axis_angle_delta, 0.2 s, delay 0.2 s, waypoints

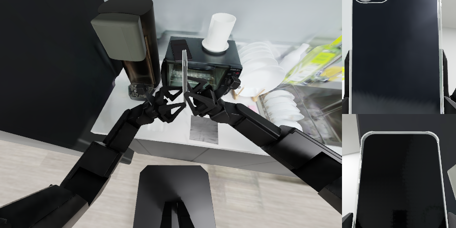R 445 -21 276, 14 78 60, 98 -4 -18, 75. L 438 -7 237, 7 -84 54, -98 3 18, 75. Base. Camera 217 26 510, 50 0 -87, 0 -100 0

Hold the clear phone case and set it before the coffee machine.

right position: -0.1 0.0 0.1; rotation: -0.27 -0.72 0.64 0.4; gripper: 9.3
left position: -0.1 -0.3 -0.1; rotation: -0.78 -0.09 -0.62 0.5; gripper: 6.0
base: 0.0 0.0 -0.1
